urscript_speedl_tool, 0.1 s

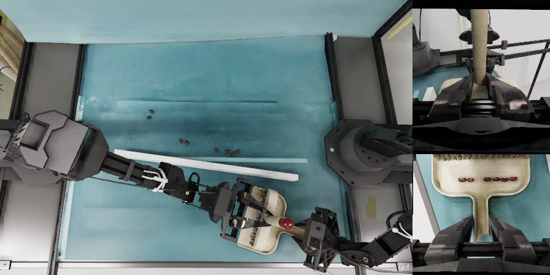R 275 776 -71, -48 86 15, 32 1 95, 25. L 167 664 -32, 95 -4 -32, -32 1 -95, 18. Camera 795, 3 97 25, 100 -3 0

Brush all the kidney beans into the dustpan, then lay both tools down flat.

speedl(in_tool([0.000, 0.000, 0.000, 0.00, 0.00, 0.00]), a=5) # right
rq_move(255) # right
speedl(in_tool([0.017, -0.006, -0.077, 0.00, -0.03, -0.02]), a=5) # left
rq_move(255) # left
